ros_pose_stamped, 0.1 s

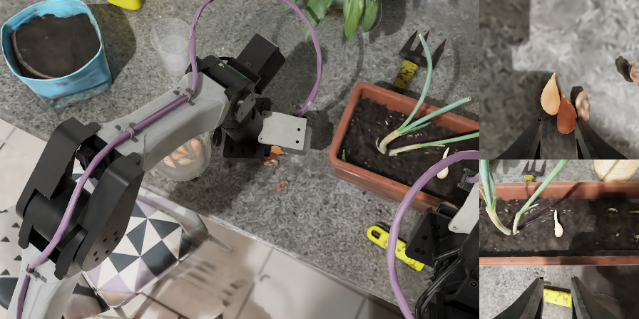R 253 -309 208, 69 -22 -69, -30 -95 0, 20. L 386 -65 20, -1 -33 -94, -100 5 -1, 23. Camera 78 -56 854, 32 3 -95, 10 -99 0
right_pose: {position: {x: 0.2534, y: -0.3093, z: 0.2083}, orientation: {x: 0.909, y: -0.142, z: 0.387, w: 0.058}}
right_gripper: {position: 0.0201}
left_pose: {position: {x: 0.3861, y: -0.0652, z: 0.0203}, orientation: {x: 0.678, y: -0.715, z: 0.119, w: 0.121}}
left_gripper: {position: 0.0232}

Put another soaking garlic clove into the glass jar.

right_pose: {position: {x: 0.2534, y: -0.3093, z: 0.2083}, orientation: {x: 0.909, y: -0.142, z: 0.387, w: 0.059}}
right_gripper: {position: 0.0205}
left_pose: {position: {x: 0.3817, y: -0.0656, z: 0.0172}, orientation: {x: 0.678, y: -0.716, z: 0.113, w: 0.122}}
left_gripper: {position: 0.0234}
